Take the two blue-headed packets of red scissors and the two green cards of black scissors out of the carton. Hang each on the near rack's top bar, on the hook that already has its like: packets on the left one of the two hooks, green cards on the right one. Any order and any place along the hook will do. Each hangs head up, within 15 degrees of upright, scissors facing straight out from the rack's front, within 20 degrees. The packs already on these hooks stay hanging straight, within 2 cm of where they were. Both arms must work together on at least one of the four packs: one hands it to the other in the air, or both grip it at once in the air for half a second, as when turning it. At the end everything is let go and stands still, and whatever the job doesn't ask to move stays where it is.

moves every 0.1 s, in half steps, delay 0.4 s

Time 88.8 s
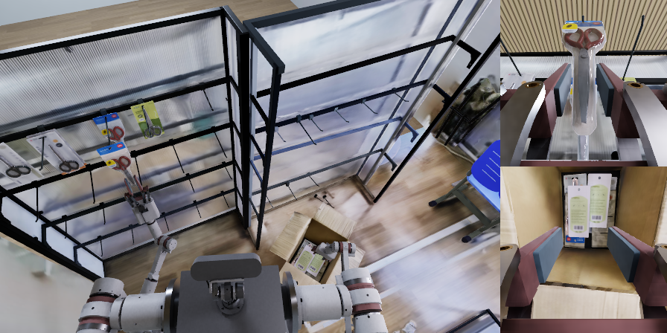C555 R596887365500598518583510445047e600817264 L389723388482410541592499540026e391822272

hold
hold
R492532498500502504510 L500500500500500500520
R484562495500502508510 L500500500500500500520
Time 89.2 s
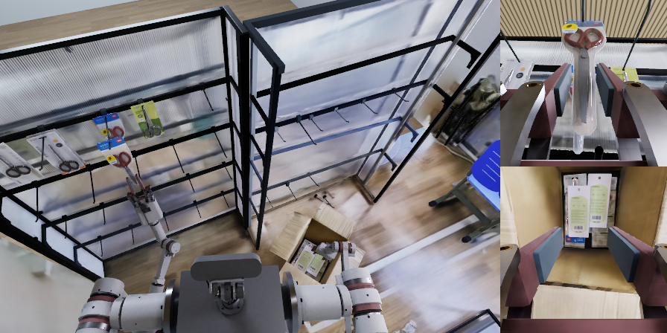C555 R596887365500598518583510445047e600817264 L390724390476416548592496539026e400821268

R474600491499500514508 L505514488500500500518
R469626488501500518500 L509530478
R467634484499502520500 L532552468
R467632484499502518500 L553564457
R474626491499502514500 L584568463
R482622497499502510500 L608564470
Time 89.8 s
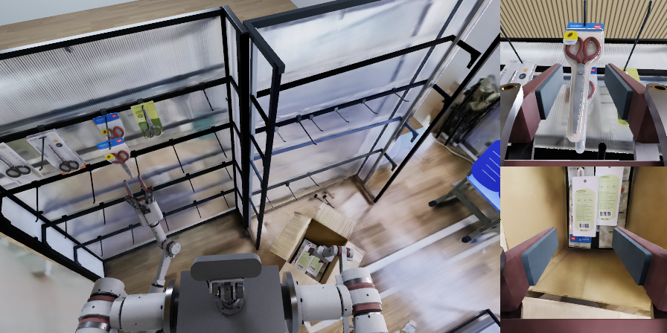C555 R593899366494598519582515445056e598817263 L390724388475416548592496540044e400821267

R490616503 L608558474
R494612508 L598552475
R495600510 L571538484
R497590510 L549526491
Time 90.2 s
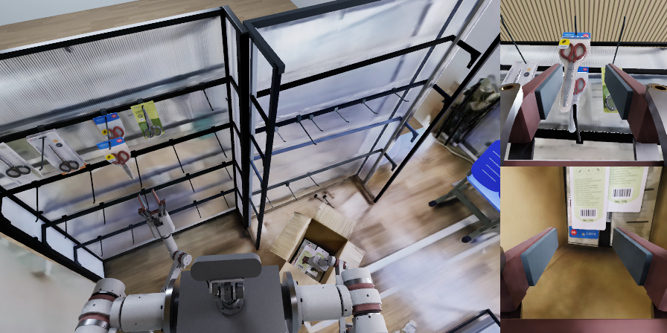C555 R586931363482596519579526444056e595818267 L404738380476415547592496540044e402820257

R498566508 L522512495e483504509
R498544508 L508504498e469508514
R500520506
R500504502
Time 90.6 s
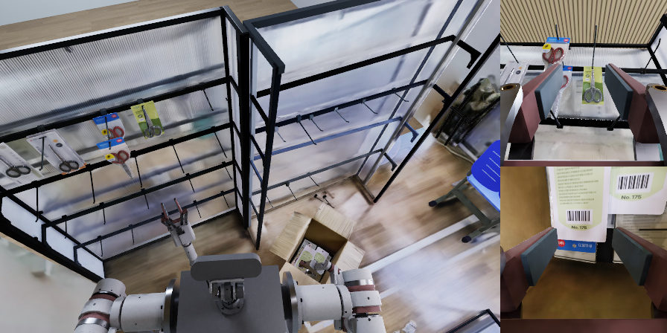C555 R586954364481596519578527444056e593820280 L422747375476416548592496539044e408819255

hold
hold
R498506504500498502500
R498512508
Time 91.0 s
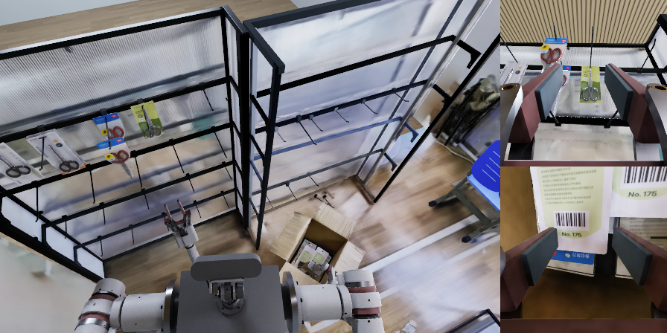C555 R585962365480596519578527443056e592820290 L424749375476416549592497539044e406820256

R498514508
R498516506
R498512504
R498508504
R500504502
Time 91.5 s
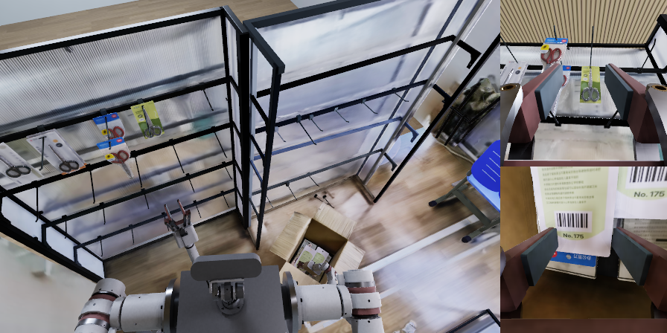C555 R584963365479596518578528444056e592820292 L424749375476416549592497539044e406820256

hold
hold
hold
R500498500500498500460
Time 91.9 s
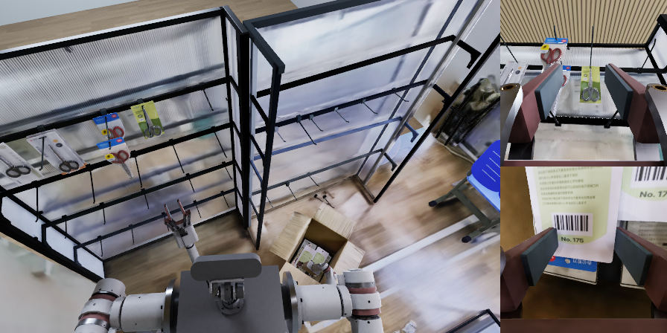C555 R584966366479596518578528444056e592819297 L424749375476416549592497539044e406820256

R500496500500498500460
R500490500500500500460
R500486500500500500461
R500484498500500500467
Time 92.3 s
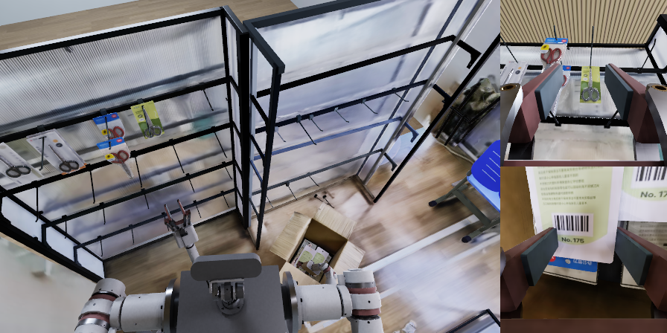C555 R584966366479596518578528444052e592819297 L424749375476416549592497539044e406820256

R502480498500500500471
R500476498500500500475
R500474498500500500479
R500476496500498498482
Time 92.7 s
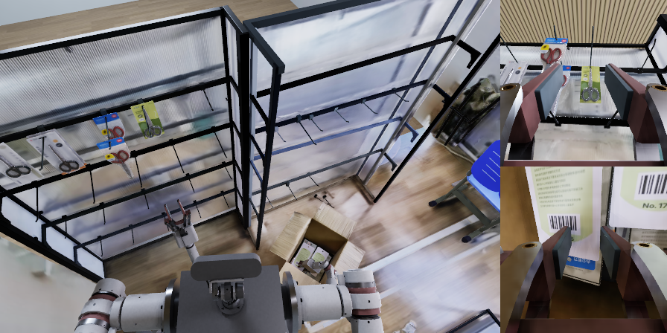C555 R584963369479596519578529444027e592820295 L424749375476416549592497539044e406820256

R500474498500498498484
R498472500500500500485
R498478500500500500486
R498478500500498500486
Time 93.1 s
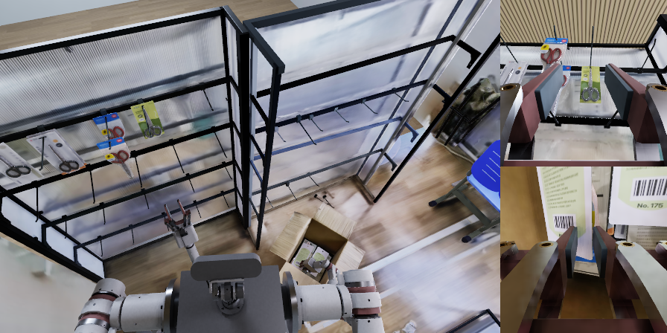C555 R584958368479596519578528444016e593820289 L424749375476416549592497539044e406820256

R498474500
R498472502
R498480500
R498480500
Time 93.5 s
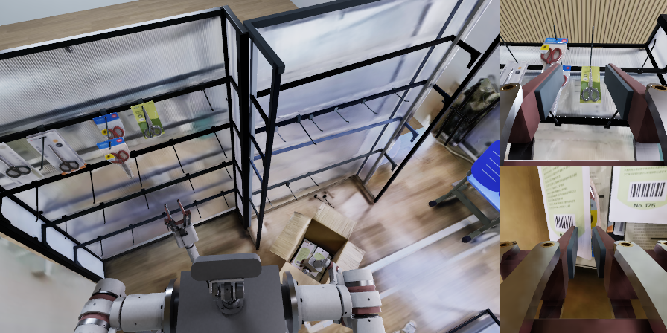C555 R584953368479596519578528444015e593820284 L424749375476416549592497539044e406820256

R498476500
R500482502
R500492500
hold
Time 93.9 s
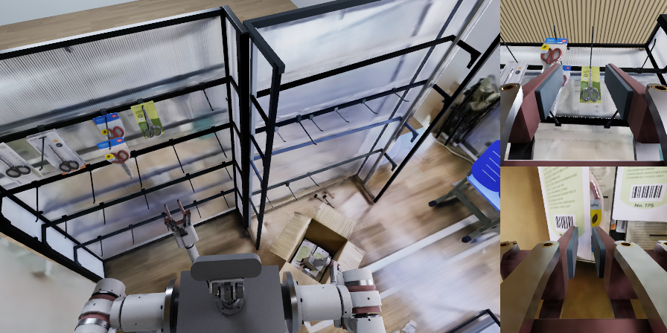C555 R583948368479596519578528445015e593820281 L424749375476416549592497539044e406820256

hold
hold
hold
R502474500 L520522495499498512495
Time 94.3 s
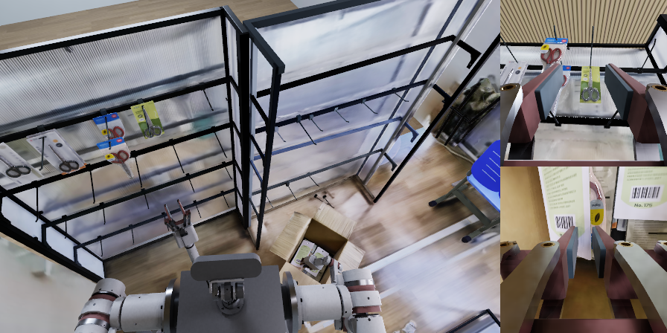C555 R583945369479596519578528445015e593820279 L424749375476416549592497539044e406820256

R502448498 L540544492501496522495
R506416496 L567572488502494536500
R506394494 L583590483503490546500
R508388496 L587598485501490550500
R508388496 L589598485501490550500
R510386497 L587598483501490548500
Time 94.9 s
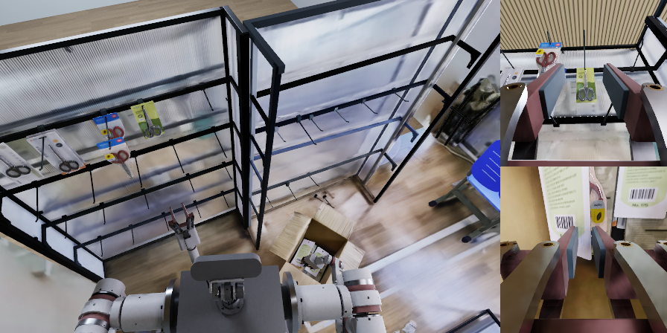C555 R583937368479596519578528445015e594820275 L430755373485413547591507541041e403820257

R510386499 L587596483501492548500
R508388498 L587598483501492548500
R508386498 L585598483503490548500
R504386500500502500490 L585598481503490548500
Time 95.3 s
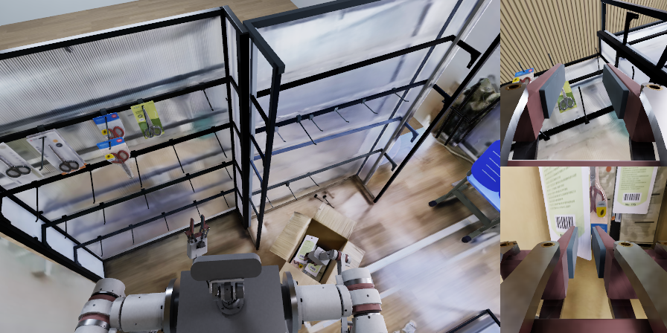C555 R584913367478596518578528445015e598818267 L449775369513412546579538549040e397821259

R500386502500504500490 L585598483501490548500
R474394507494512500490 L585598483501490548500
R451402513488520499490 L585598481501492548500
R423418524484528501490 L585596481501492548500e519496475
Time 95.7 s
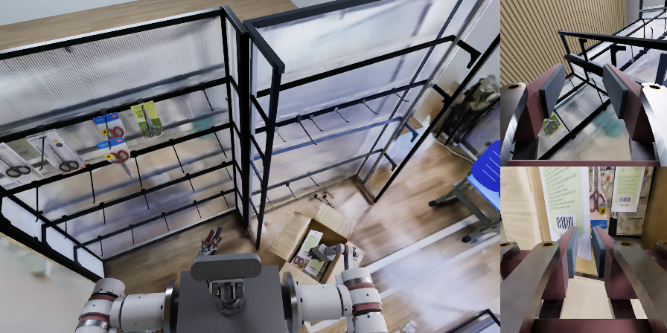C555 R585889366479596518578528444015e601817265 L468795365541421546556561556040e395821260

R406434527482532501490 L585596481501490548500e526494471
R394442526480532503490 L583596481501490548500
R394444526478534503490 L583596479501490548500
R394444526478534503490 L583596479503490546500
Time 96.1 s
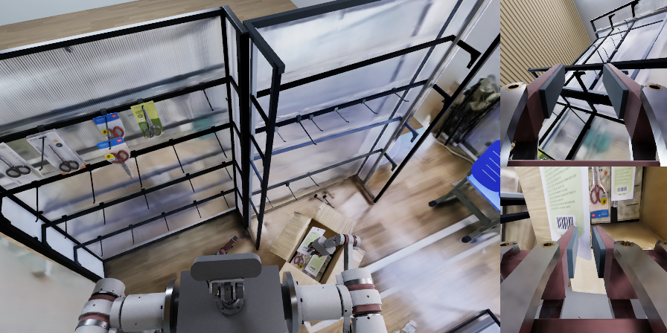C555 R579868366481597512570522432015e598818274 L486816362564440548526576560040e395821258

R392444526478534503490 L585594481501490546500
R393446510482528503490 L585594481501490546500
R392446496488522503490 L585594479501490546500
R407452477494512502490 L578558506500494532500
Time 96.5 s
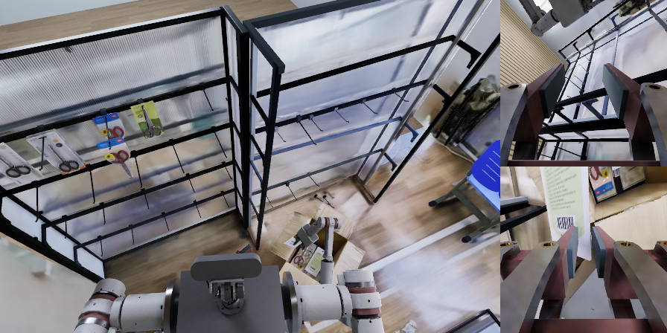C555 R558857370482598500549509414015e580820294 L504838358577466554491578562040e401819252

R420462459 L568518534499496516500e544500531
R442472467 L546496539500498506500e522504537
R459480478e494500500 L530488528
R481490489e510502505 L513492517
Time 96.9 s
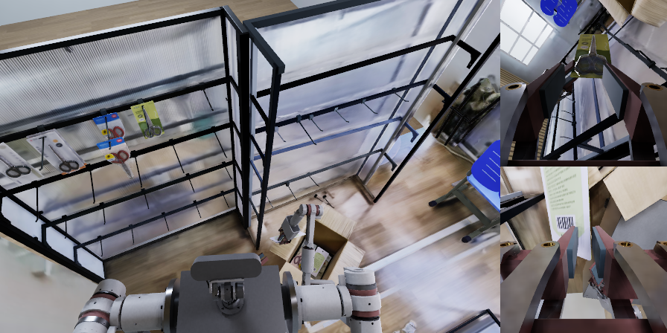C555 R539847371480598492531499405014e563817306 L521856355581490558463569562040e412817247

L504498504
hold
hold
hold
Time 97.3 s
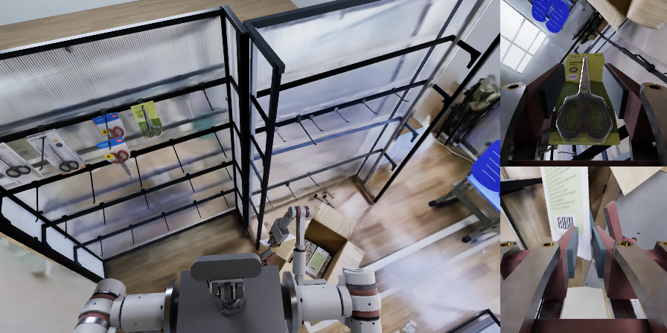C555 R526840364479597491530498405014e555815304 L531858361580497560457566561040e419817253

L519492519496498500500
L536486538492498500500
L541478546494498500500
L539478548494498500500
L526484534
L513488519e495506524
